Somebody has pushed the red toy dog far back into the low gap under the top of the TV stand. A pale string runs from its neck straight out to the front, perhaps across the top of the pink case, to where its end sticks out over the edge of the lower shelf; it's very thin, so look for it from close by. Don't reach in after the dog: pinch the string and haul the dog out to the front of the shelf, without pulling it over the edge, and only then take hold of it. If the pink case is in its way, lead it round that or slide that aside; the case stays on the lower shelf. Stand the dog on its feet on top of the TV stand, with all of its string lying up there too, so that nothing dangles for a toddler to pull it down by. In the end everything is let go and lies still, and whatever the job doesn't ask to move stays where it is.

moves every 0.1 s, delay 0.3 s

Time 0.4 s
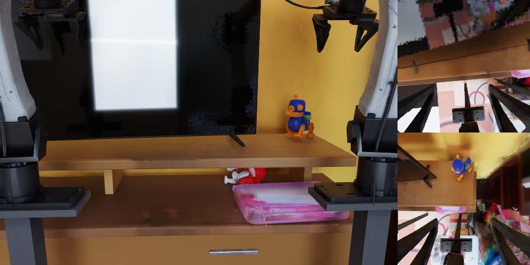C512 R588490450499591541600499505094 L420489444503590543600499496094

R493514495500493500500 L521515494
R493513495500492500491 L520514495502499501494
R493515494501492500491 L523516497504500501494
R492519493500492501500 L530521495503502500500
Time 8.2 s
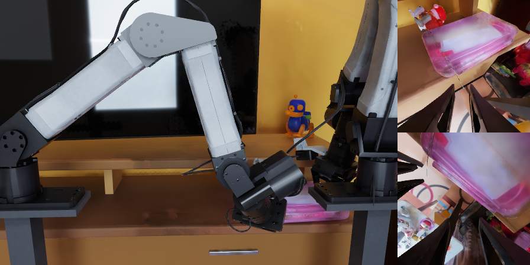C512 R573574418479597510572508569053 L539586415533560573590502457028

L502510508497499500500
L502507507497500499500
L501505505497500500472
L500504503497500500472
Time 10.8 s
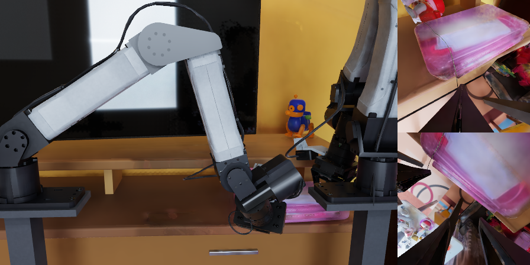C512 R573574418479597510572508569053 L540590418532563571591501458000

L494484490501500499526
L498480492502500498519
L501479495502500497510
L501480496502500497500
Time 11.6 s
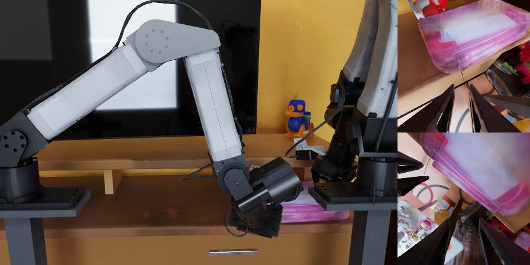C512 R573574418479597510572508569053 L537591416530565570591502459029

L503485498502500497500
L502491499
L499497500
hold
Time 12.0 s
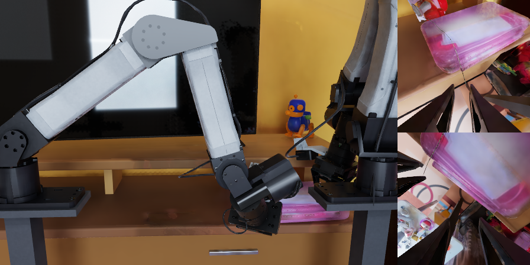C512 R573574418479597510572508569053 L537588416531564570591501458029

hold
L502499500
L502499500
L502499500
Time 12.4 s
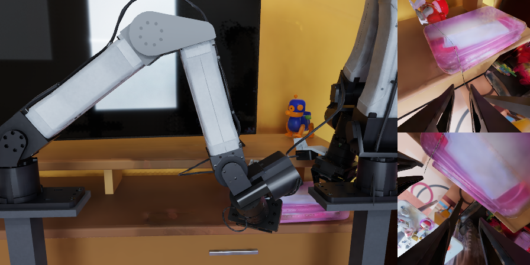C512 R573574418479597510572508569053 L536587415531563571591502459029

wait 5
L503501503500500500496
L505503506
L506504508
L507505509
L506508509
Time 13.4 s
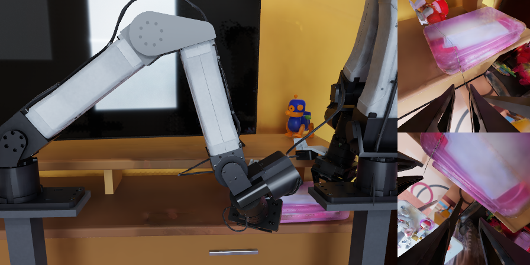C512 R573574418479597510572508569053 L537587415531563571591501459027

L504512511
L503515511
L501517508499501503500
L498519505499501504500
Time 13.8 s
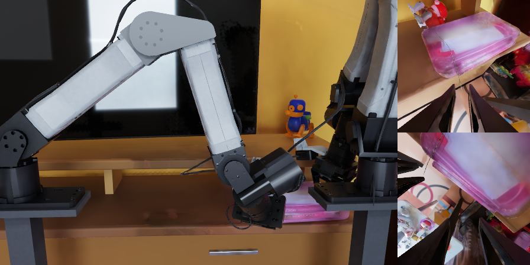C512 R573574418479597510572508569053 L539585416533562572591499459026

L496520503498501505500
L496520503498501505500
L496520503498501505500
L496520503498501505500
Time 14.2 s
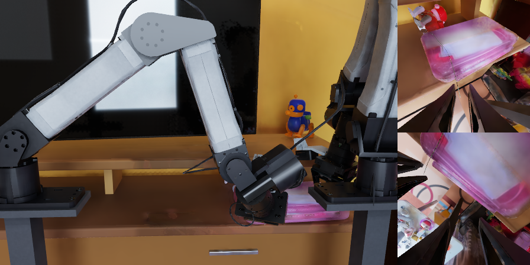C512 R573574418479597510572508569053 L541584418534560572591498459026

L495517502498501504500
L497510501499501503500
L499504500
hold
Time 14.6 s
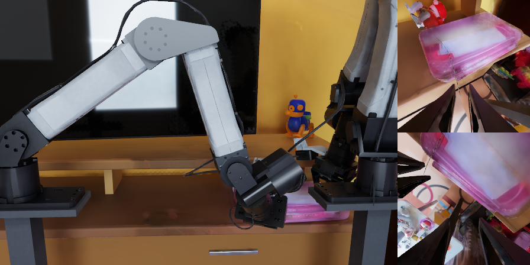C512 R573574418479597510572508569053 L540587419533562572591500459026

hold
hold
L499501500500500500486
L499501500500500500486
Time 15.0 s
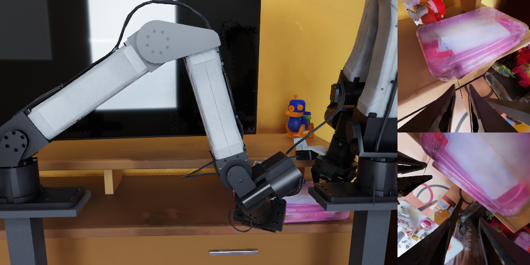C512 R573574418479597510572508569053 L540589419532563571591501458026

L499501500500500500493
hold
hold
hold
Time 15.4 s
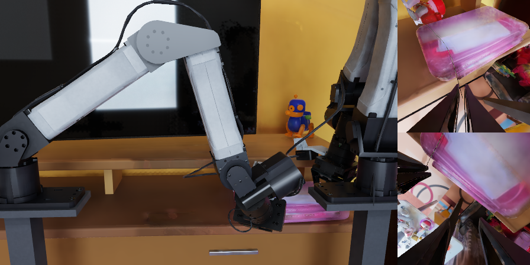C512 R573574418479597510572508569053 L540589419532563571591501458012

L500500500500500500495
L500500500500500500495
hold
hold
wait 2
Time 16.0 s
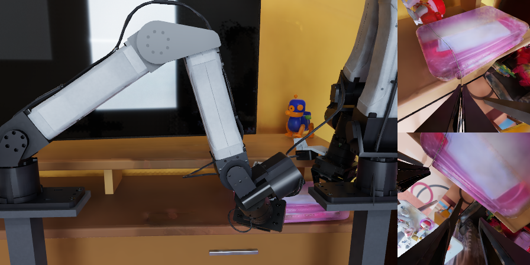C512 R573574418479597510572508569053 L540589419532563571591501458005

L500500500500500500496
hold
hold
hold
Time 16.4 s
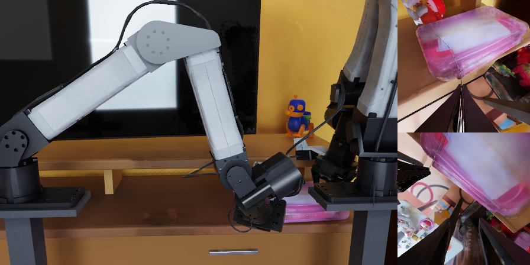C512 R573574418479597510572508569053 L540589419532563571591501458002

hold
hold
hold
hold
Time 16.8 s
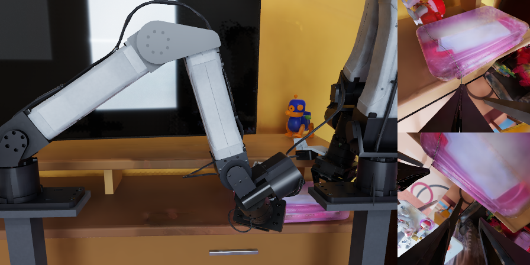C512 R573574418479597510572508569053 L540589419532563571591501458000

hold
R492500502501502500500 L485496499499503501500
R484501504502504500500 L471493498498507501500
R483501503502506500500 L465491498497508503500
R483502500501509500500 L469481498497510501500
R482502500502510500500 L472476498497511499500
R484501500502510500500 L473479498497511500500
R485501500502511500500 L470485501497514502500
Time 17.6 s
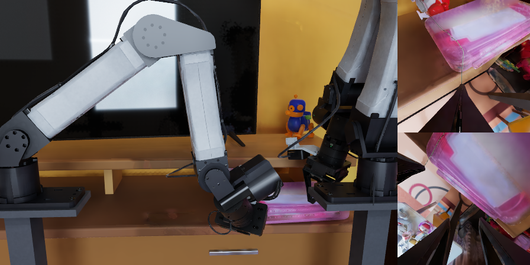C512 R568574420480597513571506570053 L529591419533566568589503454000

R485501502502511500500 L468488503497516502500
R485501501502511500500 L465489504497518503500
R486502500502512499500 L465491504496520503500
R486503500503513499500 L467492503496522503500
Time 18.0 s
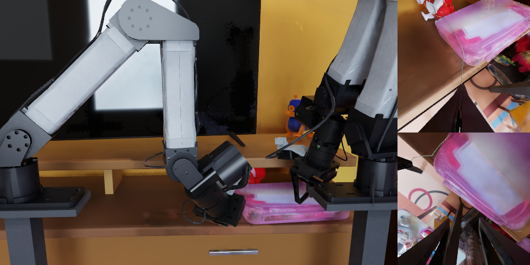C512 R561574421480596518573503568053 L518588420540568562584501445000

R487504500503513499500 L469493502497522503500
R487504500504514499500 L469493499497523502500
R486503500505514499500 L469492498497524501500
R488502501505514500500 L471491497497523501500
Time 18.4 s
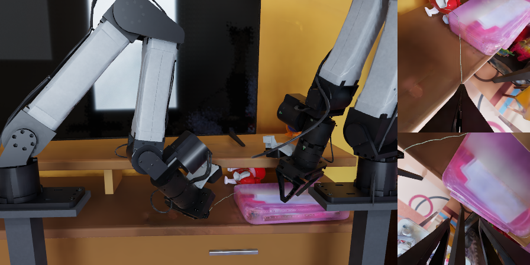C512 R553574422479595524577501564053 L503587424545572553575502434000

R485501503508516501500 L473490495498522499500
R479500504511517502500 L475489493499521497500
R475500503514519504500 L472491491500520498500
R474498506516521506500 L470491490500520498500
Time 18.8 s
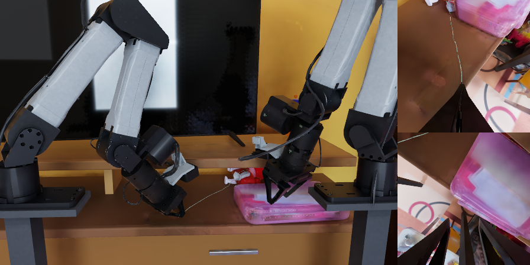C512 R546575421480593531581498559053 L489588427549576543565502424000

R474496508519523508500 L471490490501520497500
R473495509522524510500 L472489491501520496500
R476497509524523512500 L472489489502519496500
R481499509525523513500 L472489488502517495500
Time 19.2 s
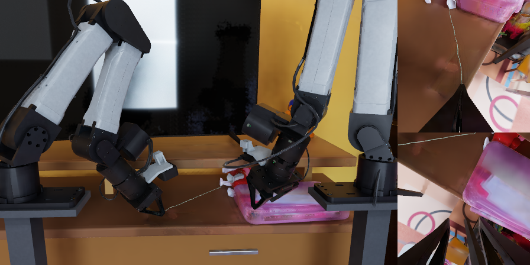C512 R536577418480588543585494552053 L476588428553577535555500417000

R486502508526522514500 L474488488504514494500
R487502507527520516500 L475488489505512493500
R492497509520516513500 L478489490505510493500
R498491511514512510500 L483488491505509494500
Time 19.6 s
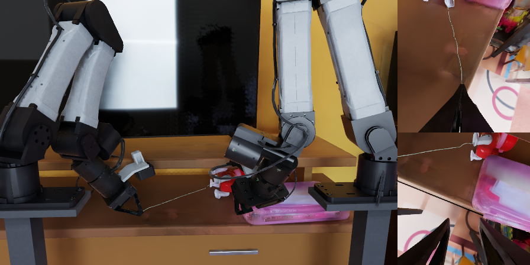C512 R528580417480575562592493538053 L463588428556578529548498412000

R498488510509508508500 L488487493505509494500
R498492508506506505500 L496487495506508495500
R499495506505504503500 L498488499507507495500
R498496505504503502500 L498489498505506495500
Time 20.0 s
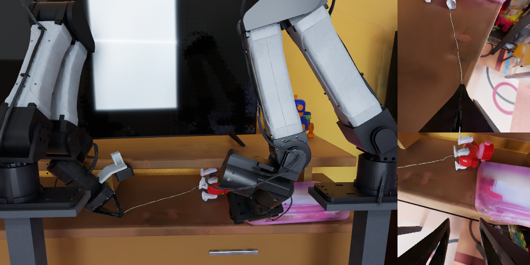C512 R525581417481563576596497527053 L453588426558577527545496411000

R499496504503502501500 L496490498504504495500
R498497502 L497489502505504496500
L497490503506504496500
L497490505506503496500
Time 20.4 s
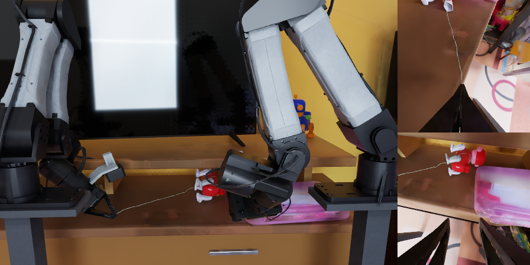C512 R525580418482559579597499523053 L449587424561576525543496410000

L496490505506503496500
L499490504505503496500
L502490505505503497500
L504490505505502497500
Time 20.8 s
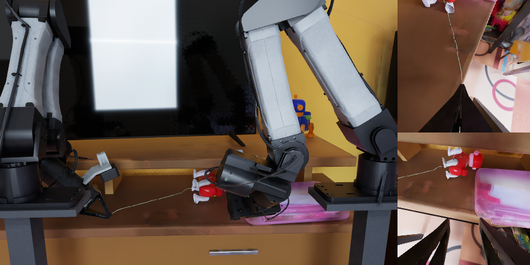C512 R525579419482558580597499522053 L446587424562575525542496409000

L504490504504502497500
L504491504503502496500
L504491504503501496500
L504493504503501497500
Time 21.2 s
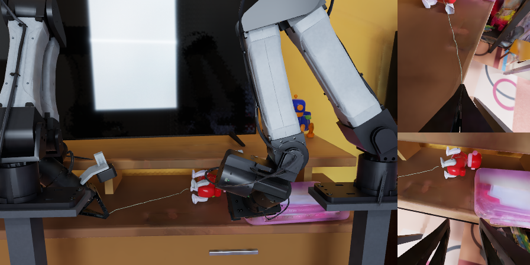C512 R525580419483558580597499522053 L445587424562574525541497409000

L503495502
L502497501
hold
hold
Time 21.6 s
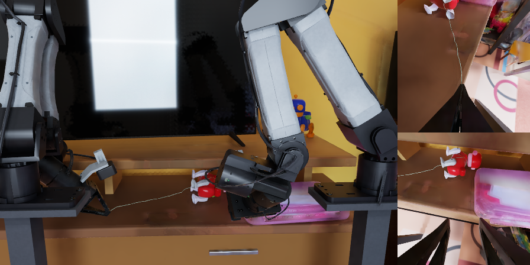C512 R525580419483558580597499522053 L446585424564572526540498408000

hold
hold
hold
hold
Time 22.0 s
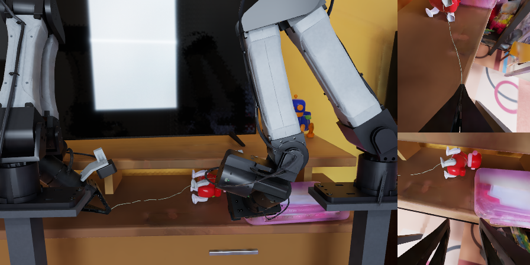C512 R525580419483558580597499522053 L446585425565571527540498408000

hold
hold
hold
hold
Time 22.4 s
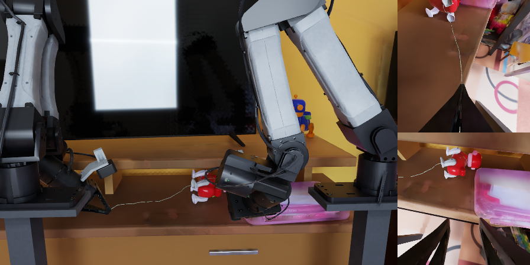C512 R525580419483558580597499522053 L446585425565571527540498408000

hold
hold
hold
hold
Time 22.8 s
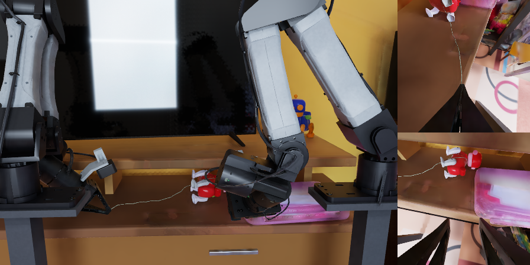C512 R525580419482558579597499522053 L446585425565571527540498408000

hold
hold
hold
hold
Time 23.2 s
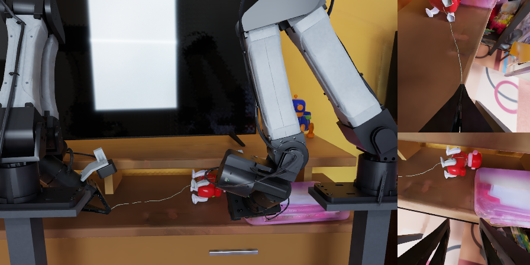C512 R525580419482558579597499522053 L446585425565571527540498408000

hold
hold
hold
hold
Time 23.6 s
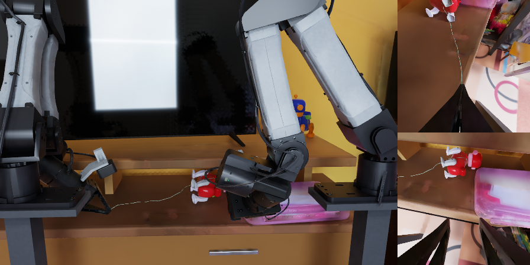C512 R525580419482558579597499522053 L446585425565571527540498408000

hold
hold
hold
hold
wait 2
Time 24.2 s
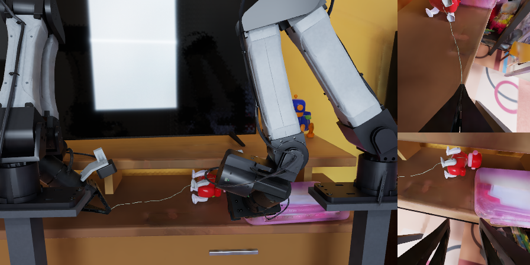C512 R525580419482558579597499522053 L446585425565571527540498408000

hold
hold
hold
hold
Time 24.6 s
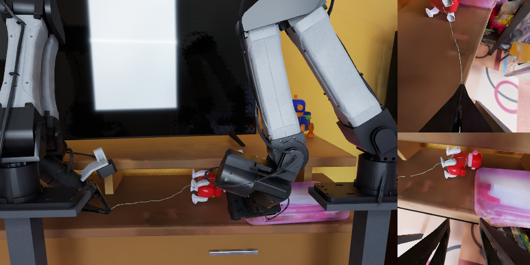C512 R525580419482558579597499522053 L446585425565571527540498408000

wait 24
L512500495497499507500
L524501490494497515500
L531502482488494520500
L526507479484487523500
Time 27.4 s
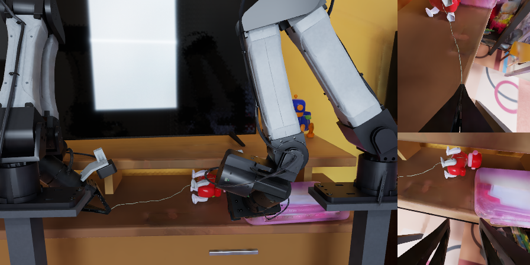C512 R525580419482558579597499522053 L447585426564572527539500408000

L519508482486480522500
L516507483489475521500
L515506482491469518500
L518503484494466516500
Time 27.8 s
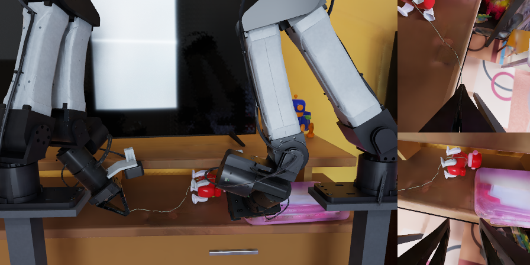C512 R525580419482558579597499522053 L460584418551584517532500405000

L520500485496463513500
L521499484498463511500
L520498482500462506500
L521497480503462502500
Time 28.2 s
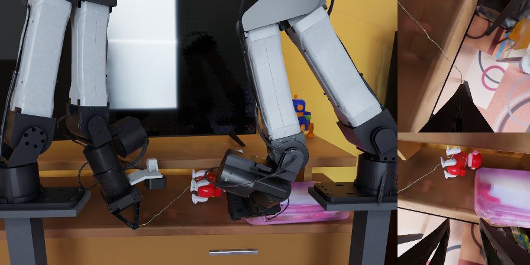C512 R525580419482558579597499522053 L468586405527596512550497414000

L518498476503463500500
L517498473503463499500
L514500472503465500500
L512500473504467499500
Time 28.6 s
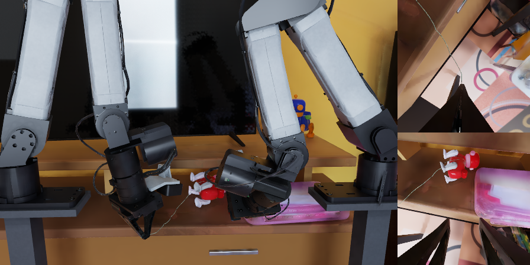C512 R525580419482558579597499522053 L475585395517597516572499430000

L508501485504475499500
L507501487504478498500
L505501487504482500500
L506501484503484500500
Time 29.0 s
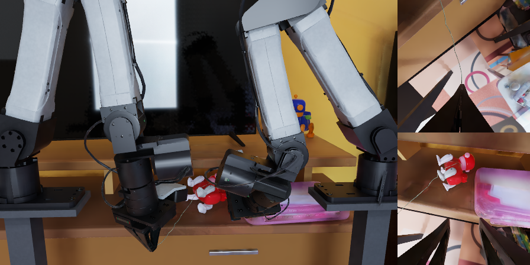C512 R525580419482558579597499522053 L479585385512597520586500449000

L505501491503488500500
L504501493503489500500
L502502494504491501500
L503502493504493501500
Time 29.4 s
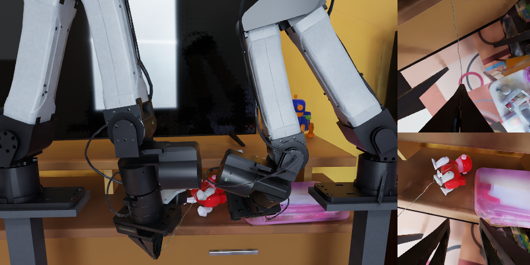C512 R525580419482558579597499522053 L481584379510597522593499463000

L503502494503493501500
L503501495503494501500
L503502495503494501500
L503502494504495501500
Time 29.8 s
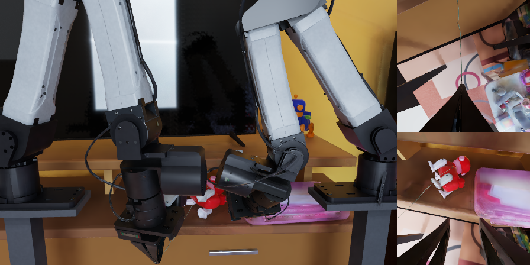C512 R525580419482558579597499522053 L482584375508597523595499470000

L502502496504496501500
L501502499504497501500
L500502502504498502500
L500502503504499502500
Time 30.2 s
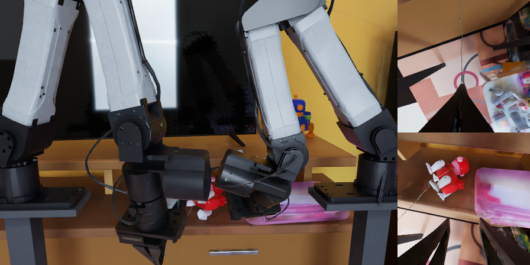C512 R525580419482558579597499522053 L483584372507597523597499475000

L500502503503500502500
L500502503503500502500
L500502502503500501500
hold
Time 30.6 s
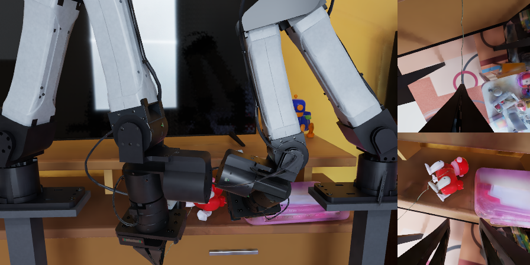C512 R525580419482558579597499522053 L483584372507597524597499477000

hold
hold
hold
hold
